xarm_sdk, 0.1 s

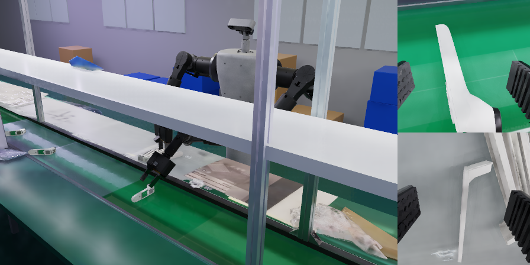R 413 -226 69, 1 0 -100, -28 -96 0, 64. L 695 -37 46, 73 -14 -67, -19 -98 1, 74. Camera 1703 1194 864, -70 -63 -34, -67 74 0
right.set_servo_cartesian([413.2, -225.7, 69.4, 179.9, -0.6, -16.4])
right.set_gripper_position(676)
left.set_servo_cartesian([695.5, -37.1, 46.1, 179.3, -47.7, -10.2])
left.set_gripper_position(787)

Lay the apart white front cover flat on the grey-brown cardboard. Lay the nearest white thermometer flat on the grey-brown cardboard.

right.set_servo_cartesian([399.9, -221.7, 66.2, 179.8, 0.0, -16.9])
right.set_gripper_position(336)
left.set_servo_cartesian([701.4, -31.1, 36.9, 179.2, -47.7, -10.1])
left.set_gripper_position(747)
